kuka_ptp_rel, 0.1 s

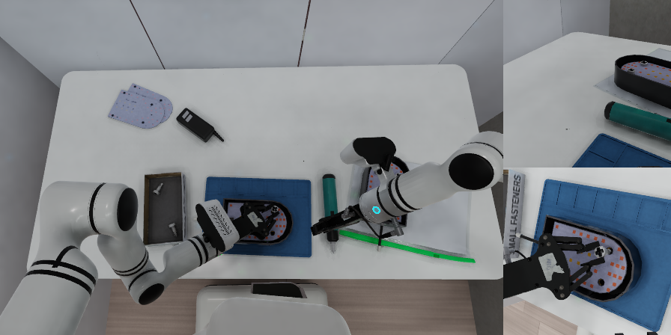R joints 48 62 -145 -97 113 56 18, 231 -123 163, -18 46 -87, 24 -83 -50, 22. L joints -73 -112 47 -89 45 75 23, 279 -21 74, 48 -70 -53, -83 -56 1, 15. Camera 157 -2 852, 28 4 -96, 2 -100 -3

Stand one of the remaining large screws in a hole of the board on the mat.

R: GRIP(22.4)
L: PTP_REL {A1 0.31, A2 -0.10, A3 0.16, A4 0.37, A5 0.15, A6 -0.04, A7 -0.14}
L: GRIP(8.9)
